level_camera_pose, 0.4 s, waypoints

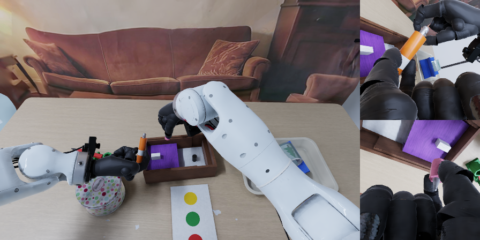R -46 510 422, -53 79 -30, 4 -33 -94, 16, tips 12 -135 186, 8 -160 188, -6 -136 119, 4 -134 105, 26 -135 103. L -120 517 357, 27 57 77, 94 0 -33, 15, tips 21 138 188, 21 166 184, -1 143 106, 14 142 90, 39 133 86. Camera 686, -1 73 69, 100 1 0
R488628356447579470504467406016t500500500i500500500m500500500r500500500l500500500 L470629339527557577594500467015t500500500i500500500m500500500r500500500l500500500

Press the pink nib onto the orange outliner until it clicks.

R474610355442557442523443421000 L470629339527557577594500467000t499500500i500501500
